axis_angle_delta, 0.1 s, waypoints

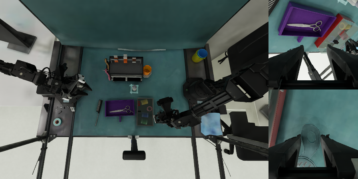R -161 -195 54, 21 4 -98, 28 -96 3, 28. L -48 254 217, -9 -58 -81, 53 -72 45, 34. Camera -154 5 783, 21 -1 -98, 1 -100 1

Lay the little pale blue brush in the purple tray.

right position: 0.1 2.8 4.1; rotation: 0.22 0.21 0.95 4.7; gripper: 0.0
left position: -0.3 1.5 -0.6; rotation: 0.80 -0.59 -0.08 0.5; gripper: 3.4
